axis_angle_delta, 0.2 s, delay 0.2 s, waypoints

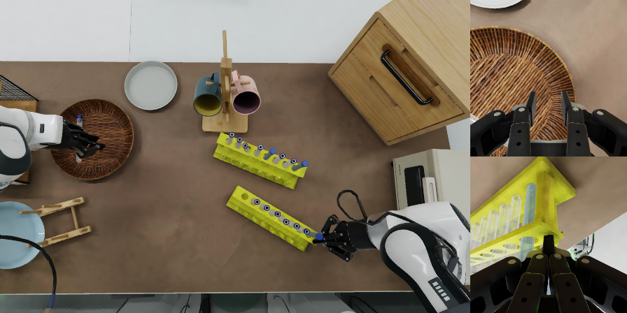R 342 -223 104, -22 62 -75, -95 -33 1, 0. L 635 429 117, 5 -36 -93, -73 -65 21, 34. Camera 464 36 897, 16 -3 -99, -1 -100 2

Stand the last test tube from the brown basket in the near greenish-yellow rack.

right position: -0.6 -0.2 -1.2; rotation: -0.32 -0.72 0.61 1.2; gripper: 0.0
left position: 2.2 2.3 -1.0; rotation: 0.39 0.43 0.81 9.1; gripper: 3.3
